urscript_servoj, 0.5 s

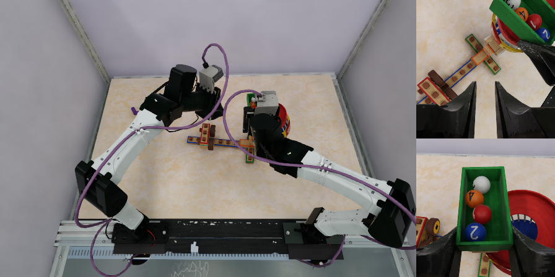R joints 51 72 58 -5 49 12, 326 -106 271, 97 1 -23, 2 -100 3, 52. L joints -33 91 92 -35 22 -5, 336 14 288, 44 -74 -51, -72 -63 29, 22. Camera -157 25 959, 50 4 -87, 1 -100 -4
servoj([0.8902, 1.2492, 1.0037, -0.0808, 0.8508, 0.2153]) # right
rq_move(117) # right
servoj([-0.5759, 1.5827, 1.6038, -0.6058, 0.3874, -0.0860]) # left
rq_move(197) # left

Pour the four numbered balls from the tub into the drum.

servoj([0.9010, 1.2172, 0.9661, -0.0728, 0.8833, 0.2412]) # right
rq_move(153) # right
rq_move(196) # left
